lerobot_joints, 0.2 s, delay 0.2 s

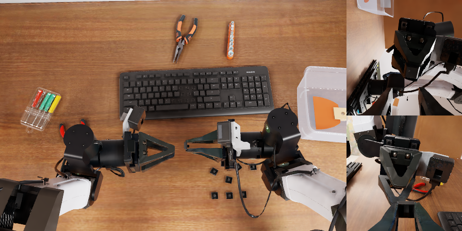R joints 16 84 22 49 -72 -20, 231 -18 188, 4 100 -6, 99 -3 12, 16. L joints -13 90 18 69 77 -86, 223 30 179, 1 -100 -1, 3 -1 100, 26. Camera 27 35 897, 36 -2 -93, -3 -100 1
{"right_j1.pos": 16.0, "right_j2.pos": 84.1, "right_j3.pos": 21.8, "right_j4.pos": 49.2, "right_j5.pos": -72.1, "right_j6.pos": -19.8, "right_grip.pos": 17, "left_j1.pos": -13.4, "left_j2.pos": 90.2, "left_j3.pos": 18.0, "left_j4.pos": 68.9, "left_j5.pos": 76.7, "left_j6.pos": -86.5, "left_grip.pos": 27}

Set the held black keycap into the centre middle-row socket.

{"right_j1.pos": 18.8, "right_j2.pos": 90.3, "right_j3.pos": 18.3, "right_j4.pos": 68.9, "right_j5.pos": -71.8, "right_j6.pos": -2.3, "right_grip.pos": 13, "left_j1.pos": -13.9, "left_j2.pos": 87.9, "left_j3.pos": 16.9, "left_j4.pos": 69.7, "left_j5.pos": 75.8, "left_j6.pos": -87.8, "left_grip.pos": 29}
